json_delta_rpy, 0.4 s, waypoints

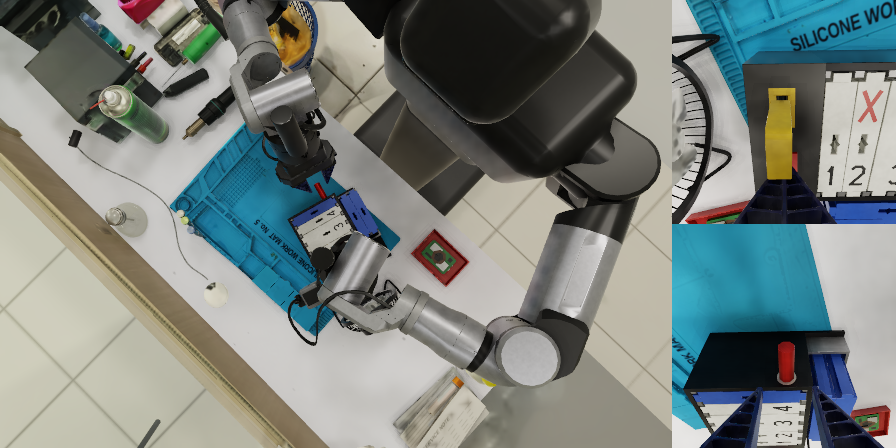R 264 -117 117, 8 28 -96, -96 28 0, 39. L 344 64 104, 1 0 -100, -28 -96 0, 0. Camera 352 21 1051, -6 -5 -100, -69 72 0

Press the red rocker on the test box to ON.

{"right": {"position": {"x": -0.2, "y": 0.1, "z": 0.0}, "grip": 0.39}, "left": {"position": {"x": -11.7, "y": 4.1, "z": 26.4}, "rotation": {"roll": 0.1, "pitch": 0.4, "yaw": 0.1}, "grip": 0.22}}
